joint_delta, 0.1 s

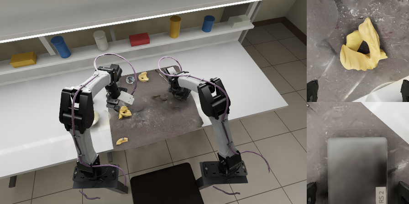R joints 26 135 99 -43 21 58, 463 -150 17, 33 -24 -91, -57 -82 2, 79. L joints -14 113 86 -65 7 95, 348 205 94, -6 -10 -99, -95 31 2, 81. Camera -146 23 908, 52 0 -85, -3 -100 -1

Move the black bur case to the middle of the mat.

R500500500500500500460 L486510462551500490499
